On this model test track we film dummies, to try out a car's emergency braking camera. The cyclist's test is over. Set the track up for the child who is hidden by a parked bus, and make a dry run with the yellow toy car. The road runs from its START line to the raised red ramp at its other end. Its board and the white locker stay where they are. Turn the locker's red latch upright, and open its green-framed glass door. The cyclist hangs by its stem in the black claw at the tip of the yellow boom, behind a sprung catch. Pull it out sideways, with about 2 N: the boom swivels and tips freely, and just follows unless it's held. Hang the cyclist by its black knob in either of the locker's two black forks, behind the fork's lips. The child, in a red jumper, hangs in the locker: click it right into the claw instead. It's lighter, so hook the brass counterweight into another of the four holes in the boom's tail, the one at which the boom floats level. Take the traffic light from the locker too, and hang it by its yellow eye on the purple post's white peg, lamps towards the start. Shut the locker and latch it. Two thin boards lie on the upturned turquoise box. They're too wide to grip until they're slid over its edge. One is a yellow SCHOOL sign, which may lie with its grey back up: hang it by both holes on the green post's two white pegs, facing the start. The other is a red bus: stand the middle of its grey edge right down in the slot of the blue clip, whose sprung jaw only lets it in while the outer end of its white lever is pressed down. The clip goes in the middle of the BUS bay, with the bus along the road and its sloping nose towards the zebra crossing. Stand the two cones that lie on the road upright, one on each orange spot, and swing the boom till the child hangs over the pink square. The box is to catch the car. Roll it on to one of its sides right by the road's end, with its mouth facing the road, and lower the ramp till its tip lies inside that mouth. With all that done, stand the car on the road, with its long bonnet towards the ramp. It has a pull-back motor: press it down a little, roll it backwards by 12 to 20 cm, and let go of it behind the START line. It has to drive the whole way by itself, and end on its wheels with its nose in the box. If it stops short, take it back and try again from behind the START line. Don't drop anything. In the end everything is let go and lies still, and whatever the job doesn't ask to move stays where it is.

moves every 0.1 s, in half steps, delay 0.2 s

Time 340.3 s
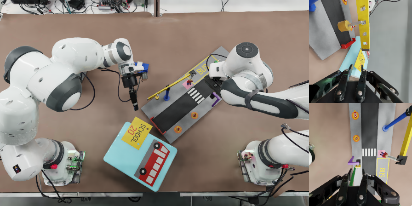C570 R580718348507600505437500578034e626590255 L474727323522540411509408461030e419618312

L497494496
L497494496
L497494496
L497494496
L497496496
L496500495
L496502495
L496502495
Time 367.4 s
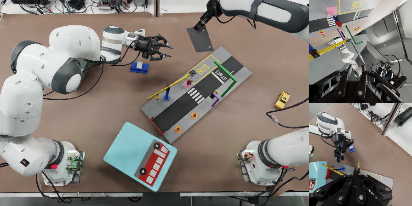C570 R549673405467594506557515581004e624593294 L523690384591494460532450580034e413627327

R564532528480512466497 L555514466532490517500
R564532528480512466497 L553514465532490517500
R564532528480512466497 L553512465532492517500
R564530528480514466497 L550512466532492517500
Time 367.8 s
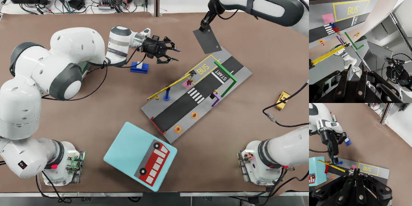C570 R557677407481598497562514577004e623596302 L532693380593507463533439572034e416623321

R564530528481514464497 L550510466530492516500
R564530528479514463497 L550512466530492516500
R563530527480514462497 L552512467530492516500
R563532530480514462497 L552512467532492517500
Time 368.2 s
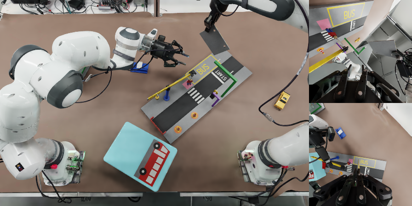C570 R566681409495599487567513573004e621601310 L541695375593519468536430562034e420620314

R565532531481514460497 L551510469533492515500
R568534530481514460497 L551508469531492514500
R568534530481514460497 L553508470531492514500
R568540521481514460497 L556508473531492514500
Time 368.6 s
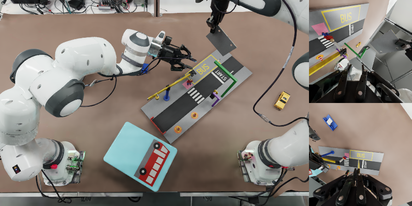C570 R574686411510596476571510570004e618609320 L550697370592531476539424551034e423618308

R569546515481514460497 L559506475531492514500
R560556494485514465497 L560504478529492514500
R551564473489512469497 L556504480527494513500
R541556466493510476497 L548504487522494510500
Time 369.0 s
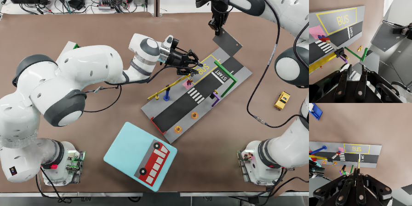C570 R581693411523591465574507566004e614617328 L557699365590541484544419540034e426618302

R538552448497508480497 L551508489524494511500
R536552438501506482497 L556514489526494512500
R536536447501504485497 L549514495520494509500
R535534435503504486497 L558516490522494510500
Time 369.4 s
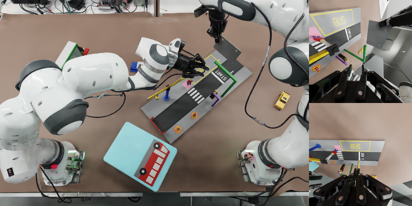C570 R583703407527588460576506564004e613619329 L563699361588547492547418531034e429618297

R534530434505504487497 L559520491524494511500
R531530435506504489497 L561518492524494511500
R528526436506504489497 L562518491523492508500
R525520441503504490497 L560516490520492509500
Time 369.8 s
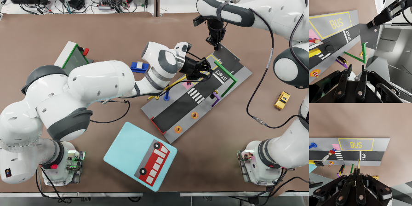C570 R583710400529587460577504564004e614615326 L568700359585552499551417522034e432620294

R521514448503504490497 L556516494519492508500
R519510456505504491497 L550512495515492506500
R518504467504504493497 L540510501507492504500
R514500471504504493497 L536510501505494503500
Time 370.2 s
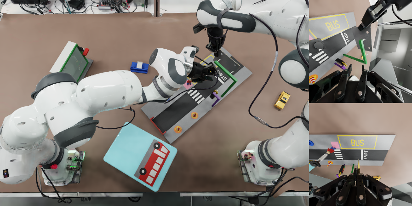C570 R584713394530586460576504564004e614612323 L574702356583556506555417513034e436624290

R510496473504504493497 L533508502505494503500
R505494473504504493497 L533508502507492504500
R504494472504506493497 L536508497507492504500
R504494472504506493497 L538508493506492501500
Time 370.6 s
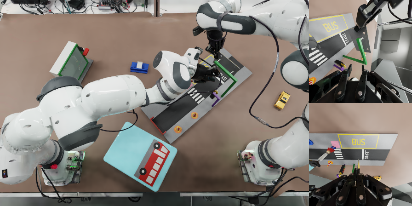C570 R583714392530586460576503565004e614611322 L576702356582557508556418509034e438626289

R508494477504506493497 L532508495504492500500
R511494479503506495497 L526506498502492501500
R514494483503506495497 L521506503500494500500
R516494484503506495497 L518504505498494499500
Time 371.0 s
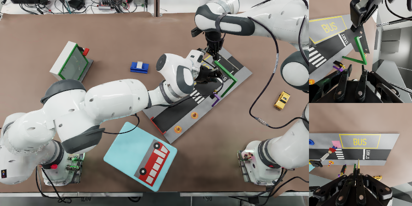C570 R582714391531586460576503565004e614611321 L579703354581558511557418507034e440628287

R516494484503506495497 L518504505498494499500
R516494484503506495497 L517504502498494499500
R515494485505504496497 L516504500
R512494491 L513504498
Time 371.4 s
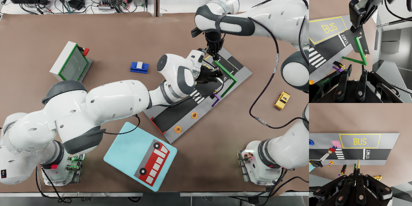C570 R582714390531586460577502563004e614610321 L579703355581558512557418508034e441629287

R511496497 L507504499
R509498500
R508502507 L498498504
R505504507 L496496503
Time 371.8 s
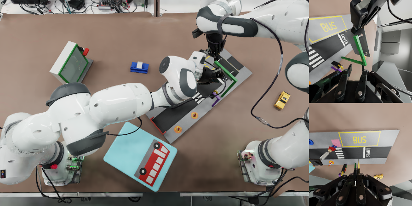C570 R583713388531587460578501562004e615608319 L581704354581558513557418509034e442631286

R501504507 L497496501
R497504505
R497504505
R497504505
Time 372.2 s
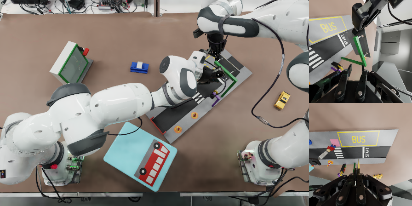C570 R584713389532587461578500563004e616608318 L581704355581558513557418509034e442631286

R498504504
R498504504
R498504504
R498504504
R497502505
R497500505
R497498505
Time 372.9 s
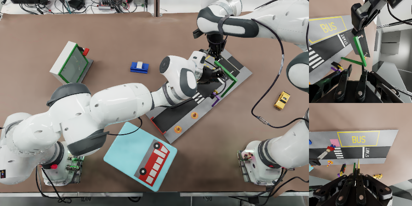C570 R584714389532586461578500563004e615608319 L581704355581558513557418509034e442631286

R497498505
R498498504
hold
hold
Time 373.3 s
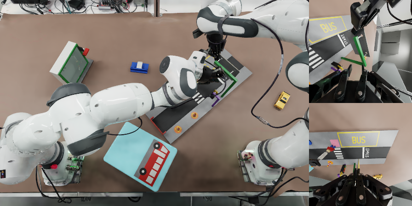C570 R583714389532587461578500563004e615608319 L581704355581558513557418509034e442631286

hold
hold
R502498496 L496500500
R502498496 L496502500
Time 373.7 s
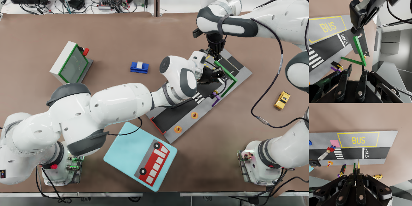C570 R583714389531587461578500563004e615608319 L582703355581557513557418509034e442631286

R502498496 L496502500
L496502498
L496502498
hold
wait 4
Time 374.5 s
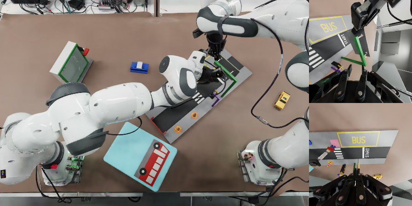C570 R584714389532586461578500563004e615608319 L581703355581558513557418509034e442631286

hold
R496498498497502501497
R493498496496502503497
R489498494494504506497
R485500494493506508497
R485502494493506508497
R487504495494506506497
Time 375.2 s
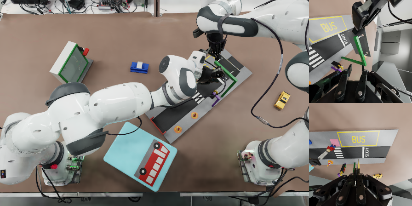C570 R584713389532586460578500562004e615608319 L581703355581558513557418509034e442630286

R488504498494504506497
R488506498496504507497
R487506495496504507497
R489504496497504505497
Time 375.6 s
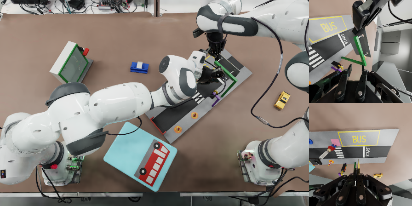C570 R583713388531586459579501562004e615609320 L581703355581558513557418509034e442630286

R493502496
R493502496
R493502496
R491502495
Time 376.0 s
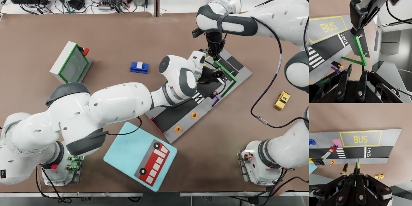C570 R582713388529586458579503561004e615609320 L581703355581558513557418509034e442630286

R491502495
R489502494
R489502494
R491502495
R491502495
R493502496
R493502496
R496500498
hold
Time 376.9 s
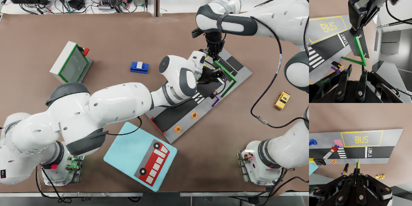C570 R581713387529586457579504561004e615609320 L581703355581558513557418509034e442630286

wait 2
R499500497
R497500496
R497500494
R495500493
R496500491
R494502490
R494504490
R494504490
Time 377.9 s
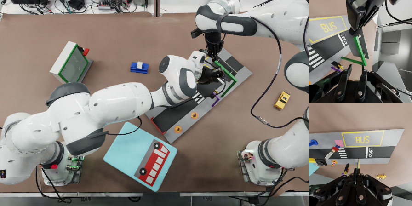C570 R580713387528586457580504560004e615609320 L581703355581558513557418509034e442630286

R494506490
R496508491
R498506492
R499506493
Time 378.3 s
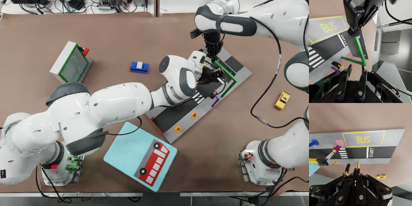C570 R579713386528586457580504560004e615609320 L581703355581558513557418509034e442630286

R501506494
R501506494
R501506494
R503506495
R503502495
hold
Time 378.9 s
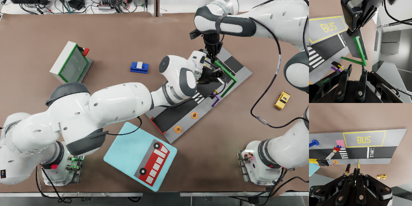C570 R578714385528586457580504560004e615609320 L581703355581558513557418509034e442630286

hold
hold
hold
hold
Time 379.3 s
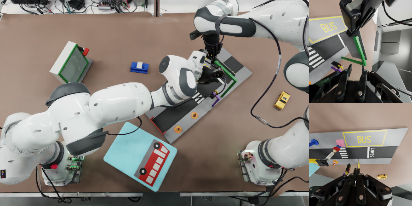C570 R578714385528586457580504560004e615609320 L581703355581558513557418509034e442630286

hold
hold
hold
hold
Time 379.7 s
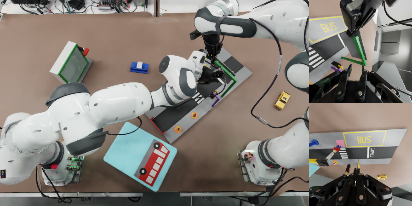C570 R578714385528586458580504560004e615609319 L581703355581558513557418509034e442630286

hold
R502498501500500500515
R503498499500500500515
R503498499498500499515
hold
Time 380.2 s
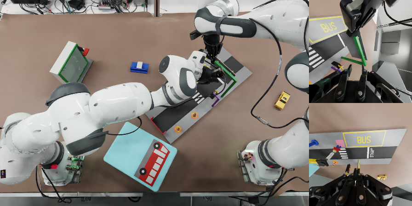C570 R578714385528586458580504560014e615608319 L581703355581558513557418509034e442630286

hold
hold
hold
hold
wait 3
